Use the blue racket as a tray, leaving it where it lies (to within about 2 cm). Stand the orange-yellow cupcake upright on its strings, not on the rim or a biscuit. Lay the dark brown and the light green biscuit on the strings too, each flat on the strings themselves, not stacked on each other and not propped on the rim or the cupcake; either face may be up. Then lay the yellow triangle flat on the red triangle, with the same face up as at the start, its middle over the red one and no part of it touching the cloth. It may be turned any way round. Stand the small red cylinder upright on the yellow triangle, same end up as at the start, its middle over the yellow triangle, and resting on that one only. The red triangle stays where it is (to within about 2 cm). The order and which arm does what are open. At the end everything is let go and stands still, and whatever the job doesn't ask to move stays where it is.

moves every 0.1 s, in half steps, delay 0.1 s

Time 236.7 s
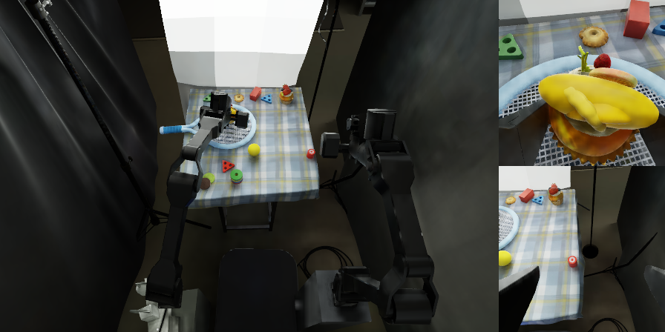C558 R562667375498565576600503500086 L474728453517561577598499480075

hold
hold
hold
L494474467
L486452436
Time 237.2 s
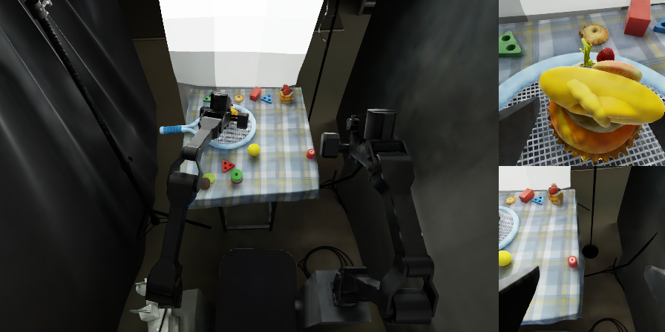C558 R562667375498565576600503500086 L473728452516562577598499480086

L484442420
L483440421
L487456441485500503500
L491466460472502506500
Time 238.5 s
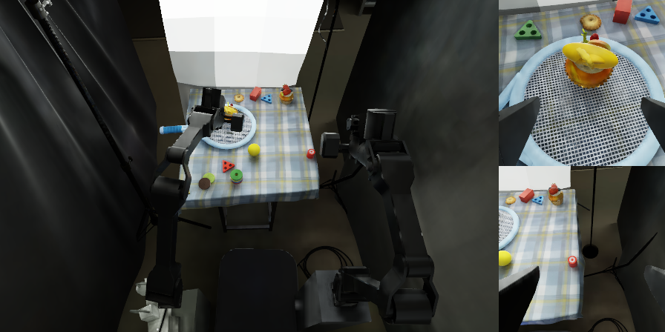C558 R562667375498565576600503500086 L469713433515571569598499480086

L483508453494500502500
L477514438492502503500
L475518424491502501500
L473524411491502501500
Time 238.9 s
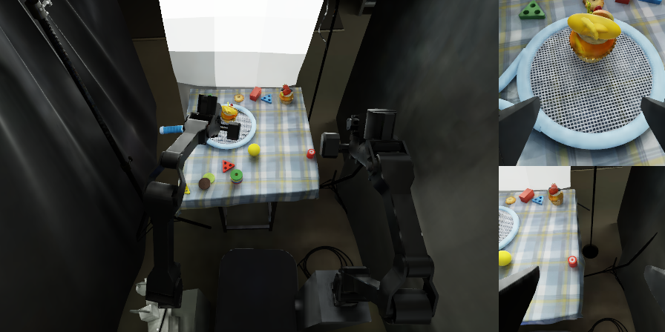C558 R562667375498565576600503500086 L465715423514574566598499480086

L470528403490500503500
L471532398490500503500
L473534394490500503500
L473536394491502501500
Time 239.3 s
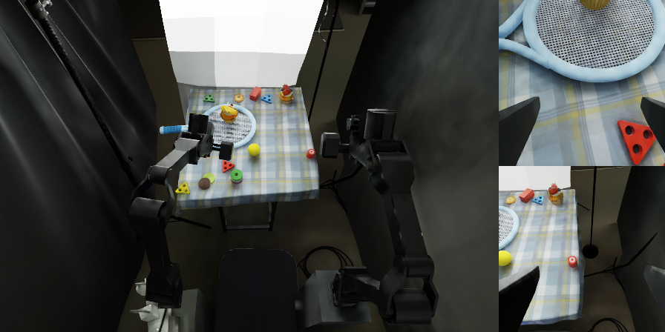C558 R562667375498565576600503500086 L460720403513579560598499480086

L474536400491502501500
L479534409491500501500
L482530424494500502500
L488522442
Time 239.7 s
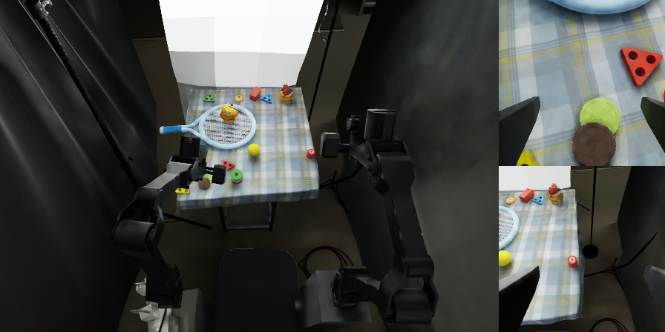C558 R562667375498565576600503500086 L455726383513582555598498479086

L493514466497500500500
L498504487
hold
hold
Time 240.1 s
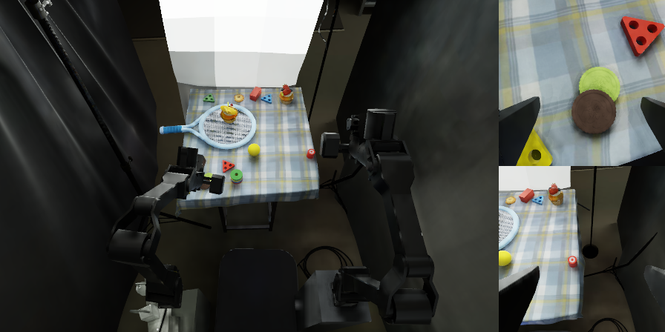C558 R562667375498565576600503500086 L454728377513583554598498479086

hold
hold
L502502499500500500472
L503506498501502502472
L505508496501502502486
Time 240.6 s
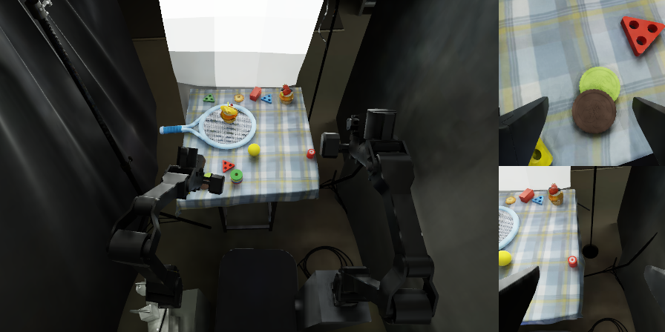C558 R562667375498565576600503500086 L454728377513583554598498479061

L502510496500502500508
L502508496
L500508497
L502508499
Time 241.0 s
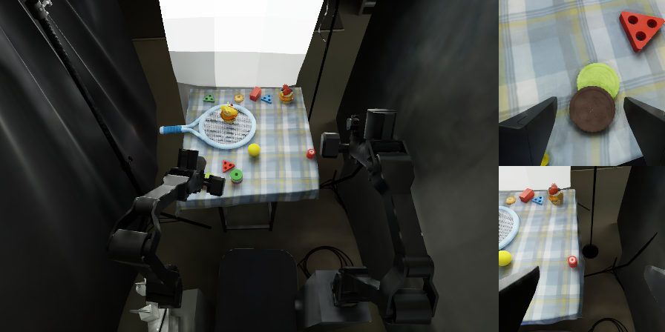C558 R562667375498565576600503500086 L454730376514583554598498478057

L502510499
L502512499
L500506500
L500506500
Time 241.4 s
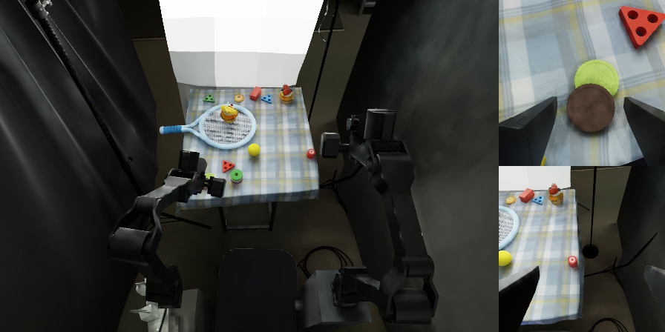C558 R562667375498565576600503500086 L455731376514583554597498478057

L502508499
L500510500
L500510500
L500508500
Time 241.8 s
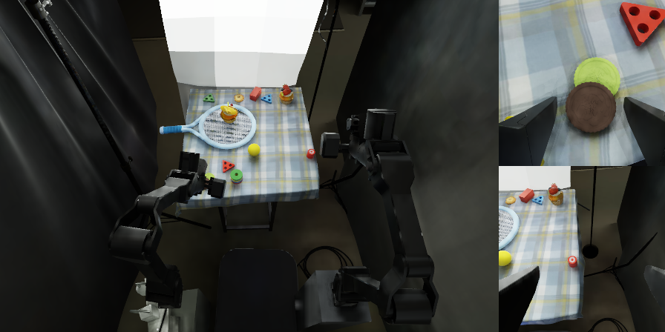C558 R562667375498565576600503500086 L455733376514583554597498477057

L500508500
L500508500
L500510500
L500510500
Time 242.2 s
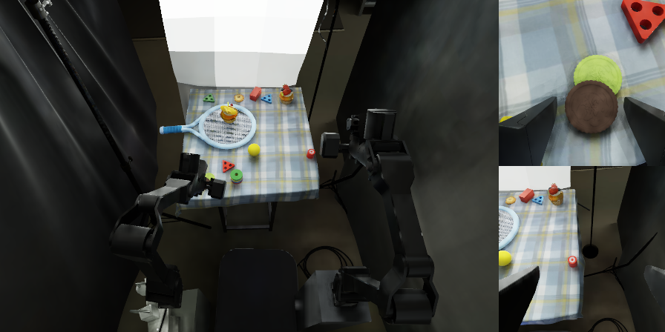C558 R562667375498565576600503500086 L455734376514583554597498477057

L500510500
L499510498
L500500500
L500500500500500500500
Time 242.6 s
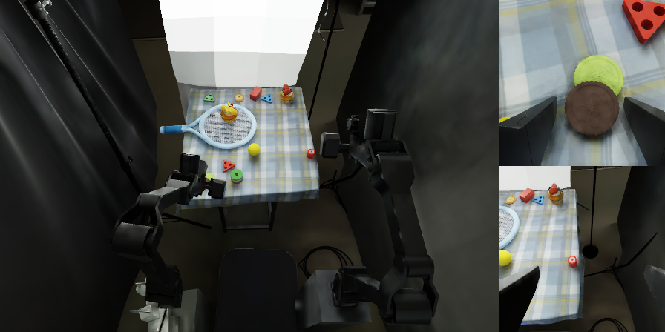C558 R562667375498565576600503500086 L455735377514582555597499478057

hold
L500502497
hold
hold
